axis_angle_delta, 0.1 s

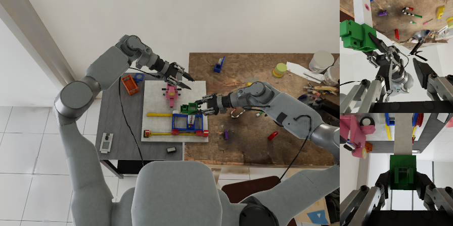R 464 -78 207, 1 87 -50, -100 1 0, 38. L 551 -69 275, -30 -84 -44, 93 -37 7, 36. Camera -7 4 1229, 40 2 -91, 1 -100 -1

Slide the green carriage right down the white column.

right position: 0.0 -0.1 -0.3; rotation: -0.88 0.44 -0.18 0.2; gripper: 0.0
left rotation: -0.50 0.22 -0.84 0.1; gripper: 3.6
